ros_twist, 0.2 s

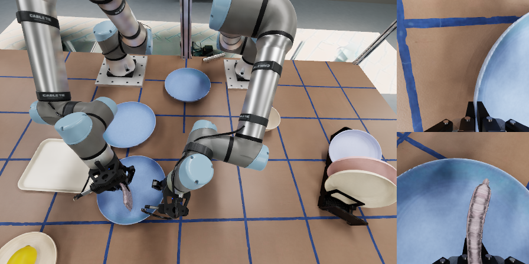R 686 -209 54, 34 19 -92, 51 -86 1, 6. L 686 -69 34, -4 -36 -93, -9 -93 36, 5. Camera 813 17 707, -50 6 -87, 2 100 6

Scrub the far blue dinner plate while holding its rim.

right_twist: {linear: {x: -0.001, y: 0.000, z: 0.002}, angular: {x: 0.00, y: 0.00, z: 0.00}}
right_gripper: {position: 0.000}
left_twist: {linear: {x: 0.002, y: -0.003, z: 0.000}, angular: {x: -0.02, y: -0.01, z: 0.00}}
left_gripper: {position: 0.000}
